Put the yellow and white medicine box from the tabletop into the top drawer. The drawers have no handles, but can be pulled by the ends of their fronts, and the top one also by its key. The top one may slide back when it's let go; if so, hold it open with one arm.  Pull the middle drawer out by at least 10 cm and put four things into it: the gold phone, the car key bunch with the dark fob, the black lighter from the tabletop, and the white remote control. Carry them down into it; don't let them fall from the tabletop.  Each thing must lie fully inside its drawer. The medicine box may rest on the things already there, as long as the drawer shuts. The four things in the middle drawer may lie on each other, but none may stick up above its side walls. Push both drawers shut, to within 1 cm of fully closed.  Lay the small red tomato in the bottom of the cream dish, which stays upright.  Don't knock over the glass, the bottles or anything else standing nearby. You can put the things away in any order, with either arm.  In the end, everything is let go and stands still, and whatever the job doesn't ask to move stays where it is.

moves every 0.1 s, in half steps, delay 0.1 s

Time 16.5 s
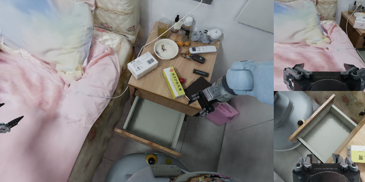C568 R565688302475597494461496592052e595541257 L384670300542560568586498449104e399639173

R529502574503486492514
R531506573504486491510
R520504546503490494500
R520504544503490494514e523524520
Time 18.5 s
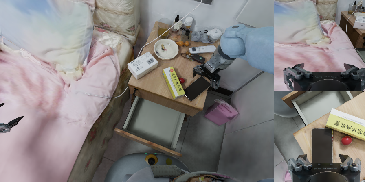C568 R580691333493600495438500578087e605556272 L384670300542560568586498449104e399639173

hold
R502506500
R502512500
R500514500
R500514500
R500514500
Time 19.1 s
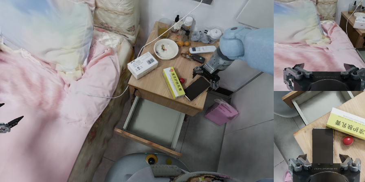C568 R580693333493600495438500578087e605557273 L384670300542560568586498449104e399639173

R500512500e513512506
R500514500e513514506
R498514500
R500512500
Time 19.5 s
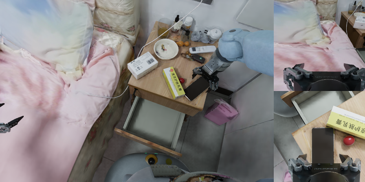C568 R580695333493600495438500578087e606559274 L384670300542560568586498449104e399639173

R500512502
R500514502
R500514502
R500514502
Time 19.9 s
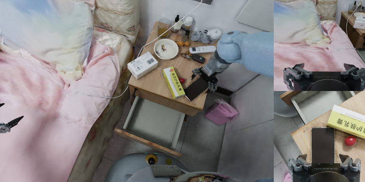C568 R580698333493600495438500578087e606560275 L384670300542560568586498449104e399639173

R500514502
R500512500
R500512500e509512506
R500514500e509514506
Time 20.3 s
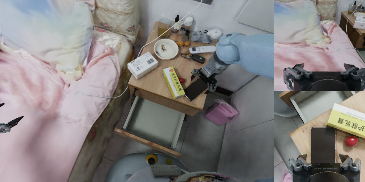C568 R580700333493600495438500578087e606562276 L384670300542560568586498449104e399639173

R498514500
R498510500
R498508502
R498508502
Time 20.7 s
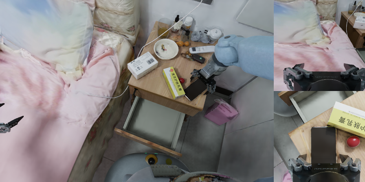C568 R580703333493600495438500579087e607564277 L384670300542560568586498449104e399639173

R498510500
R498510502
R500500500
hold
